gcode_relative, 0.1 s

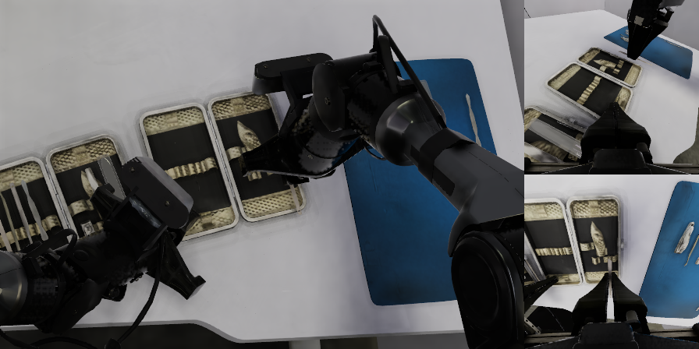R 291 -247 50, 1 1 -100, 22 -98 0, 4. L 243 -134 18, 46 -64 -62, -76 -65 11, 0. Camera 2 -13 851, 32 -23 -92, -6 -97 22

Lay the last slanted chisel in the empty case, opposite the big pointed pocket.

T1 G91 G1 X3.0 Y13.8 Z0.1 A0.1 B0.1 C0.3 S0.0
T2 G91 G1 X0.0 Y0.0 Z0.6
